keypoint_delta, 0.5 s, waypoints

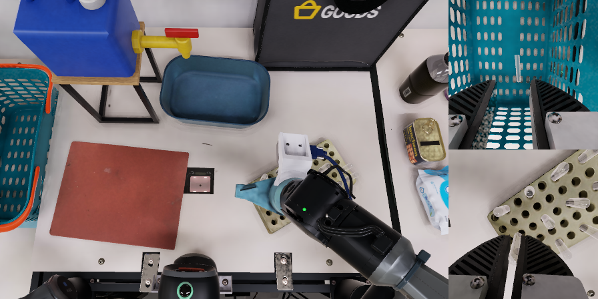R 104 601 88, -3 98 21, 100 5 -8, 9. L -496 631 154, 0 97 23, 100 0 1, 31. Camera 849, 0 96 28, 100 0 0

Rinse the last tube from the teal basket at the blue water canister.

R500500500510501499491500500 L484632529511504457502507454
